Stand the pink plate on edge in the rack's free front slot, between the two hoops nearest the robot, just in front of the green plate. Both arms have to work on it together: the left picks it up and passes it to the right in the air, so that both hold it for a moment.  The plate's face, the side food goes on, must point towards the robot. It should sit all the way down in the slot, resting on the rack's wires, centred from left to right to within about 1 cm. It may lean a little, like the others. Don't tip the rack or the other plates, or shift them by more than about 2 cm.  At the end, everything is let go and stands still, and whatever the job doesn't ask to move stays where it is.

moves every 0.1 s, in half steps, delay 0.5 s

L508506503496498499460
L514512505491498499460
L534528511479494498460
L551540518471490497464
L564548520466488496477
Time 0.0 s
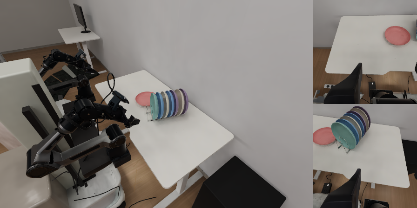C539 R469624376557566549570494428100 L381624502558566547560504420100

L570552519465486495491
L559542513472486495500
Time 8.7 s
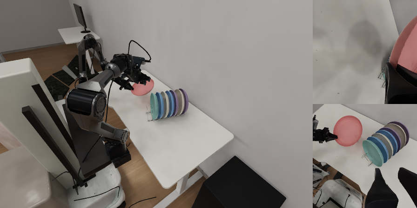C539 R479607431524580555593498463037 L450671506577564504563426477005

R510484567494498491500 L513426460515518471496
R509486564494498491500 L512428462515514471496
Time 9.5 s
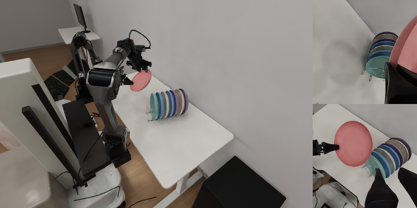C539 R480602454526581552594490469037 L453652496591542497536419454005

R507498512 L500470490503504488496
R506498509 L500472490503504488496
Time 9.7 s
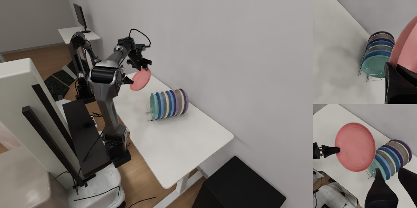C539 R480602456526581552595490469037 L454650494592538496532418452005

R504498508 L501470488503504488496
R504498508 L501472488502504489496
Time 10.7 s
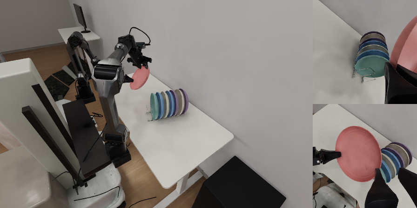C539 R480601460527582551595488470037 L455644491595531493523418447005

hold
hold
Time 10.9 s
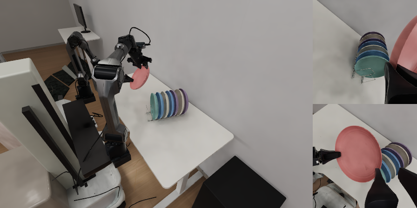C539 R481601460527582551594488470037 L455643491595530493522418447005

hold
R503508507
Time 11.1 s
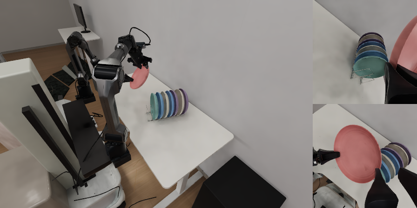C539 R481601460528582551594487470037 L455643491596529493521418447005

R507518512
R513534521
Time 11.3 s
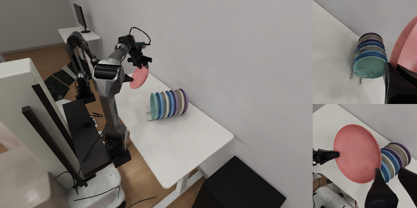C539 R481601460528582551594487470037 L455642491596528493521418447005

R515544527
R517546528501500503500
R516544523
R514536519
R509530516
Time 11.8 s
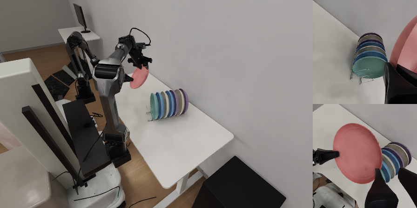C539 R481603462528582551594487470037 L455642491596528493521418447005

R505524513
R505522511
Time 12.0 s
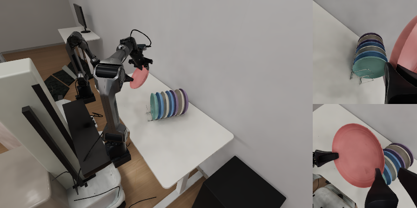C539 R482607464528582550594487470037 L455642491596528493521418447005

R504520508
R504520508
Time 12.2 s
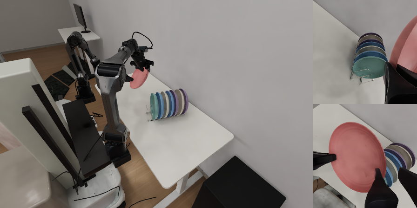C539 R484609466528582550594487469037 L455642491596528493521418447005

R504522508
R504520508
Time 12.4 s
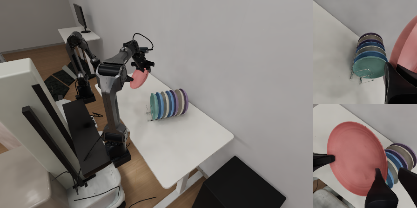C539 R484611467528582550594487470037 L455642491596528493521418447005

R502516504
R501510503
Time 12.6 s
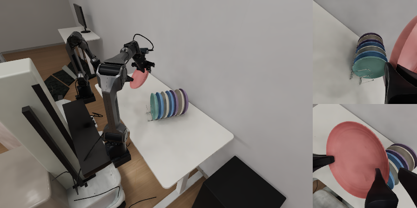C539 R485612468528582550594487470037 L455642491596528493521418447005

R500508500
R500508500
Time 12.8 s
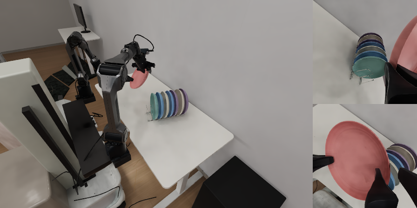C539 R485613468528582550594487470037 L455642491596528493521418447005

R500508500
R500506500
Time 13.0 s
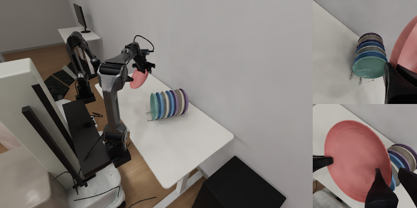C539 R485614469527582550594487470037 L455642491596528493521418447005

hold
hold
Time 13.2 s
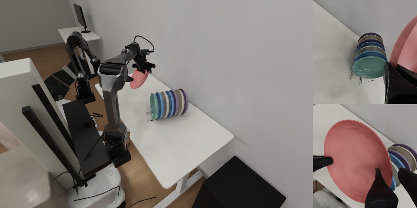C539 R485614469527582550594487470037 L455642491596528493521418447005

hold
hold
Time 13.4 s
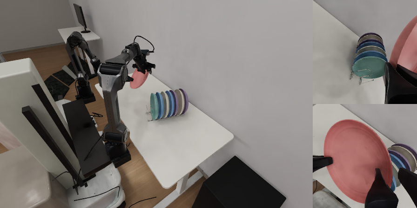C539 R485615469527582550594487470037 L455642491596528493521418447005

R500500500500500500464
R500500500500500500463
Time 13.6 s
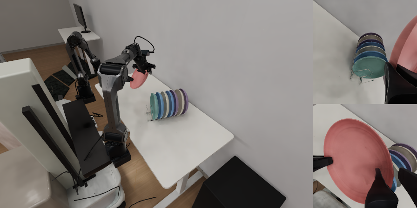C539 R485615469527582550594488470037 L455642491596528493521418447005

R500498500500500500479
hold
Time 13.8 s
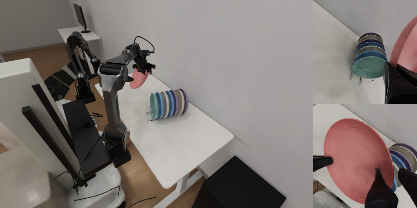C539 R485615469527582551595488470037 L455642491596528493521418447005

hold
hold
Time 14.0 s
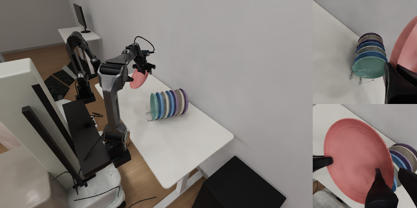C539 R485615469527582551595488470022 L455642491596528493521418447005

hold
hold
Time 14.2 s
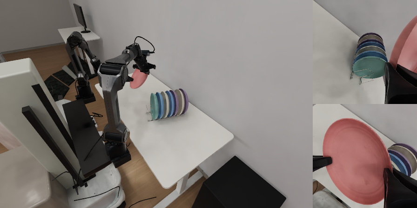C539 R486615469527582550595488470004 L455642491596529493521418447005

hold
hold
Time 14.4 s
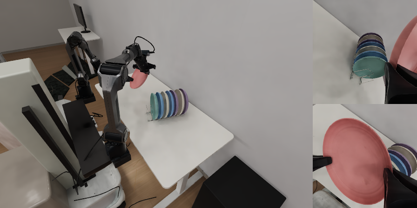C539 R486615469527582550595487470004 L455642491596529493521418447005

L500500500500500500528
L500500500500500500528
L500502500502500501520
L499504502
L499504502
L498504499
L498506499
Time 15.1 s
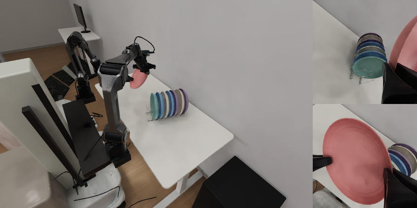C539 R486615469527582550595488470004 L455642491596528493520417447029

L493504500
L486500500
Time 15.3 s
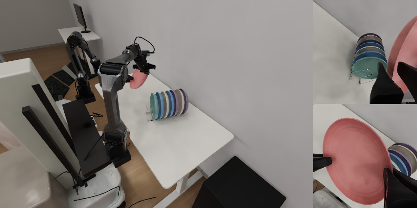C539 R486616469527582550595488470004 L455642491596528493520417447032

R499500497499500497497 L463492504
R501500496499498494497 L443490505
R499506487494498484497 L436492505
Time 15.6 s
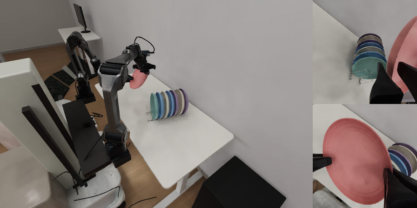C539 R486616469527582550595488470004 L455642491596528494520418447032

R497512476488496475497 L438496506
R496516466483494464497 L453498512
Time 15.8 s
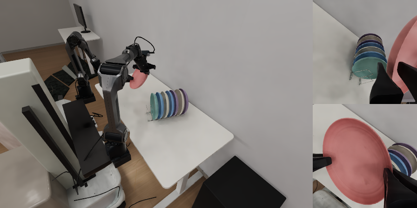C539 R486616469527582550595488470004 L455641491596527494520418447032

R498516460482494456497 L465500515498504503500
R500514457482494452497 L473500518
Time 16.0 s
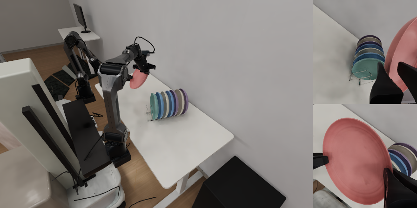C539 R486615469527582550594488469004 L452639493596526495520418447032

R502512455482494452497 L476496517
R503512456483494450497 L479492517
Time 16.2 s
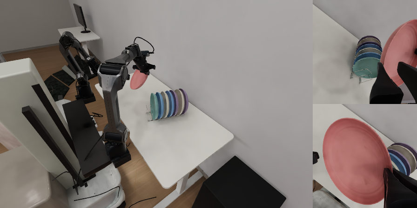C539 R485617468531582548594482471004 L447637494596526496520418447032

R503512456482494449497 L482488516
R507504468489496463497 L489488509
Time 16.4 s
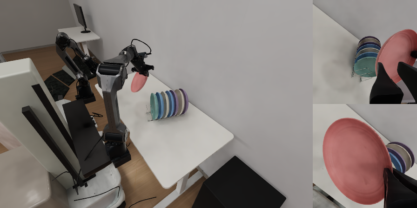C539 R485618465539581544592470474004 L444637496596527495520418446032

R510502471489498466497 L493486507
R511502473491498467497 L492486509
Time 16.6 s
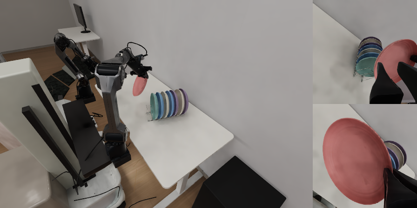C539 R484620461548577541588457478004 L442637499596528496521418447032

R510504471489498466497 L492486512
R511504473491496467497 L492488509
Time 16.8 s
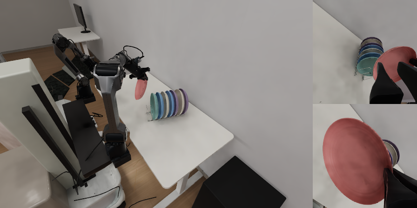C539 R483622458557572539582445482004 L440636501596528496522418447032

R513504477491496470497 L494490505
R512506479492498473497 L495492504
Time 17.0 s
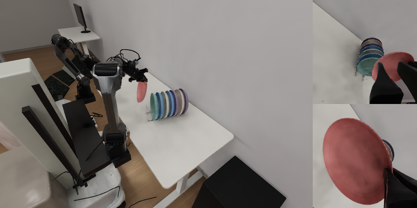C539 R484622457562569538578439485004 L439636502596528495521418447032

R512504482493498476497 L496492502
R511504483493498476497 L497494501
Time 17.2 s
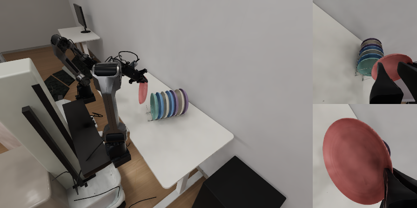C539 R484623455567564537572432487004 L438635503596528495521418447032

R511506483491498477497 L497494501
R509504487492500483497 L498494499
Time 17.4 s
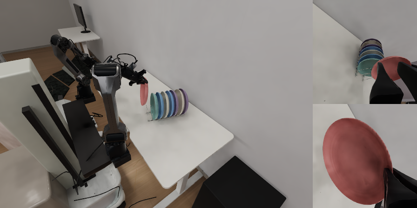C539 R484624453571560537568427490004 L437634504596528495521418447032

R508500488495500487497 L501496498
R506498492497500491497 L502496497
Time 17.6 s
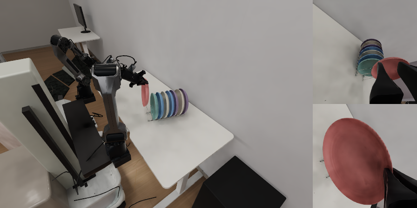C539 R485624452574557537564423491004 L437634505596528495521418447032

R506500492496500492497 L502496497
R506498492496500492497 L502496497
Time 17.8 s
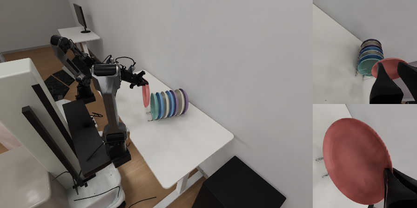C539 R485624452576554537560421492004 L437634505596527495521418447032

R506498492496500492497 L502498497
R505498493497500493497
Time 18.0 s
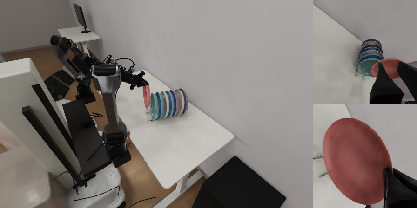C539 R485625451577553537559419493004 L436633505596527495521418447032

R503500495
R501500498
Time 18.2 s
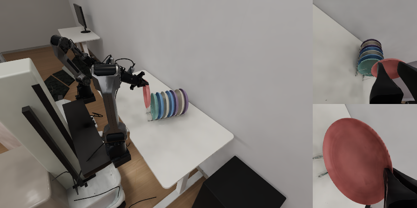C539 R485625451577552537558419493004 L437633505596527495520418447032

hold
hold
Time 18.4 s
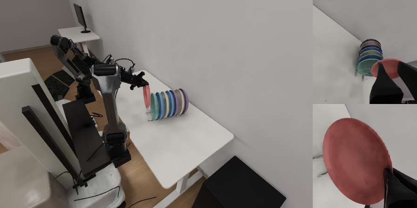C539 R485625451577552537557418494004 L437633505596527494520417447032

hold
R503506499
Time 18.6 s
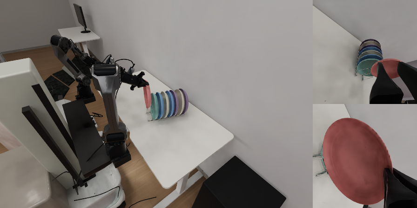C539 R486625450578551536556417494004 L437633505596527494519417447032

R506512499501502498497
R508530498
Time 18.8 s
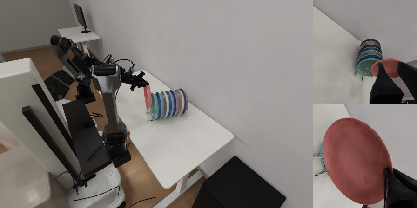C539 R486625450578550536556417494004 L437633505596527494519417447032

R510544500502502497497
R507556500500500500497
R505564503
R505570503501500506497
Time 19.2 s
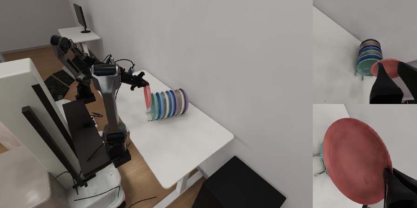C539 R486625450579550536555417494004 L437633505596527494519417447032

R505572503500500507497
R503552502501500506497
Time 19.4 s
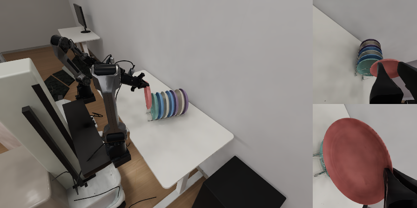C539 R486628450580549536554416494004 L437633505596527494520417447032

R504546501
R504542501501500506497
